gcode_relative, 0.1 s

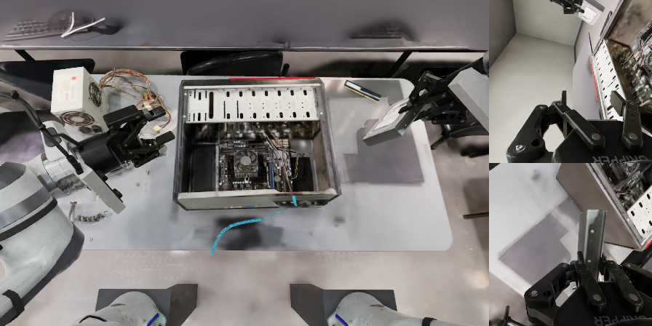R 480 -369 270, 5 33 -94, 62 73 29, 25. L 423 176 314, 55 -83 -11, -24 -3 -97, 70. Camera 169 20 797, 33 -1 -94, 1 -100 1

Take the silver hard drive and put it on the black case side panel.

T1 G91 G1 X0.9 Y-8.8 Z-10.7 A-1.7 B1.0 C0.3 S0.0
T2 G91 G1 X0.0 Y0.0 Z0.0 A0.0 B0.0 C0.0 S69.9
